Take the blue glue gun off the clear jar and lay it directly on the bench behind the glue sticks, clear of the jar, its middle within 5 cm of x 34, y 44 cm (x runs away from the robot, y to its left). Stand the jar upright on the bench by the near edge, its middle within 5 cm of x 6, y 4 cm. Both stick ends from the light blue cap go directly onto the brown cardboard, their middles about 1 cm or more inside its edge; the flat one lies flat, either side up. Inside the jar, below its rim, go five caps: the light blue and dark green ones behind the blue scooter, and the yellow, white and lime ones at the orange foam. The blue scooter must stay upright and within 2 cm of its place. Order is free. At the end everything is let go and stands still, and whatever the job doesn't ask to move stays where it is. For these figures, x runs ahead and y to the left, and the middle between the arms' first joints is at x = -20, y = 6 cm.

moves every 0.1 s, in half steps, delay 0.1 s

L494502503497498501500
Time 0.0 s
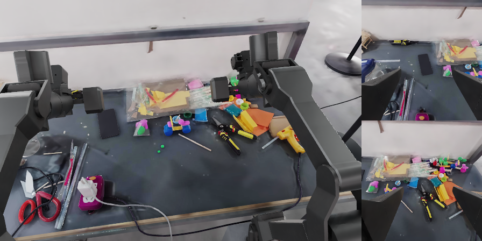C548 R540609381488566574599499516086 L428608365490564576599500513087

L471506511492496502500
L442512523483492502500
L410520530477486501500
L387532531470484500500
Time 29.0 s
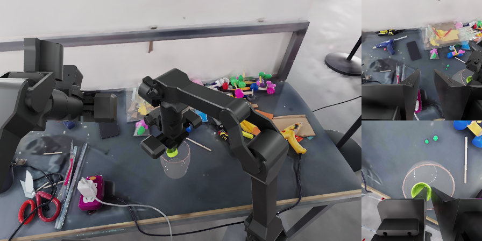C548 R495649353501600498573501569005 L443603351501575566600500499022

R502520496
R501520498
R500524500
R500530500
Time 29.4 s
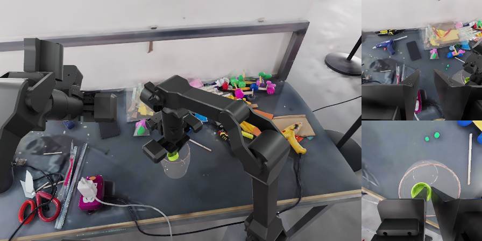C548 R495653353501600498572501569005 L443603351501575566600500499022

R500530500
R501532498
R500532500
R501532498
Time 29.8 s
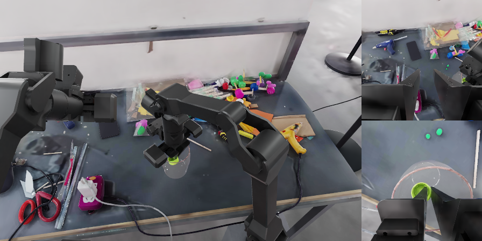C548 R495659353501600498572501569005 L443603351501575566600500499022

R501532498
R501520498
R500506500498500499514
R500500500500500500512
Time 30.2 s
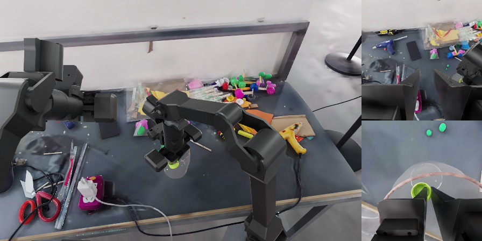C548 R496664352501600498573501569005 L443603351501575566600500499022

R500500500500500500510
hold
hold
hold
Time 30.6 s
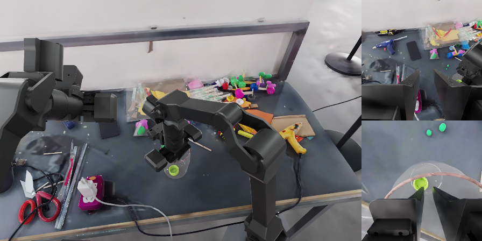C548 R496664352501600497573501569015 L443603351501575566600500499022

hold
R500464500
R500428500
R502408501
R504410505
R521422523500510500500
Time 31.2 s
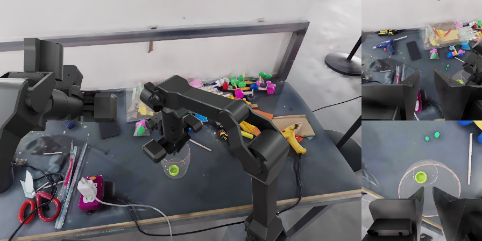C548 R495650353501600497573501569015 L443603351501575566600500499022

R539434542500520500500
R529466530500514500500
R509490509
R497502496
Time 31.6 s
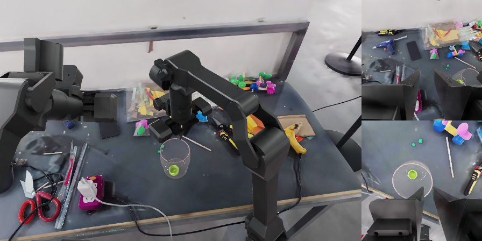C548 R501640359501600497578501562015 L443603351501575566600500499022

hold
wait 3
R503504515502504501500
R512514552507514504500
R527530604511526509500
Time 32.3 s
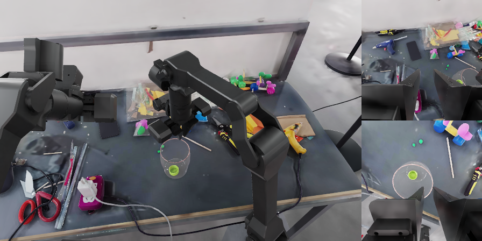C548 R501641361500600498579501561015 L443603351501575566600500499022

R552542650518538512500
R586550680523546513500
R623556691526550510500
R659560688529552509500
